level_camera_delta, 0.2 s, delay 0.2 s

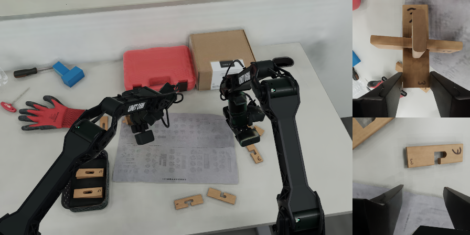R 226 899 523, 22 94 -26, 22 -30 -93, 46. L -171 883 594, -55 76 35, 29 57 -77, 28. Camera 949, 0 83 56, 100 0 0

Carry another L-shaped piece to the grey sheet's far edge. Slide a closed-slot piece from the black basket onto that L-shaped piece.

R520504507493516500501 L500500500500500500472
